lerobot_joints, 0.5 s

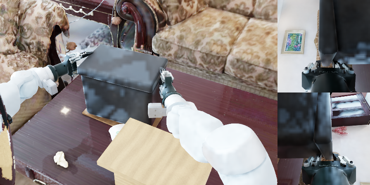R joints -154 -82 83 52 24 0 26, 806 108 259, 79 60 -11, 12 2 99, 39. L joints 19 -48 -4 -47 47 -34 -10, 776 409 255, 93 -36 -2, -2 1 -100, 37. Camera -7 -229 937, 66 35 -66, 47 -88 0
{"right_j1.pos": -153.9, "right_j2.pos": -81.8, "right_j3.pos": 83.2, "right_j4.pos": 52.0, "right_j5.pos": 24.4, "right_j6.pos": -0.3, "right_j7.pos": 26.5, "right_grip.pos": 38, "left_j1.pos": 19.4, "left_j2.pos": -48.3, "left_j3.pos": -3.8, "left_j4.pos": -47.4, "left_j5.pos": 47.2, "left_j6.pos": -33.9, "left_j7.pos": -10.3, "left_grip.pos": 37}

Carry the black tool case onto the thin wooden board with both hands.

{"right_j1.pos": -156.9, "right_j2.pos": -83.1, "right_j3.pos": 82.7, "right_j4.pos": 47.1, "right_j5.pos": 23.5, "right_j6.pos": 2.7, "right_j7.pos": 28.4, "right_grip.pos": 53, "left_j1.pos": 17.4, "left_j2.pos": -48.5, "left_j3.pos": 1.1, "left_j4.pos": -42.6, "left_j5.pos": 46.7, "left_j6.pos": -34.6, "left_j7.pos": -16.1, "left_grip.pos": 52}
